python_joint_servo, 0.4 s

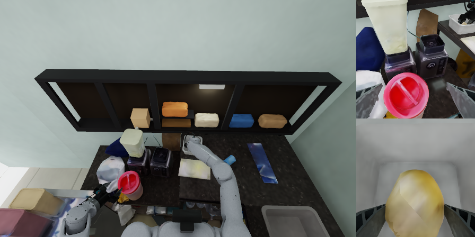R joints -4 -82 -26 -43 147 28 -43, 660 -85 888, 48 -6 -87, -13 -99 -1, 63. L joints -3 56 4 -127 -63 24 -43, 256 414 1070, 78 -27 -56, -35 -94 -3, 83. Camera -43 34 2000, 68 1 -73, 1 -100 0
right.servo_j([-0.065, -1.433, -0.446, -0.743, 2.565, 0.484, -0.744])
right.gripper.move(0.063)
left.servo_j([-0.044, 0.975, 0.076, -2.215, -1.097, 0.411, -0.758])
left.gripper.move(0.083)

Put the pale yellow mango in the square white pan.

right.servo_j([-0.073, -1.436, -0.449, -0.739, 2.562, 0.479, -0.738])
right.gripper.move(0.078)
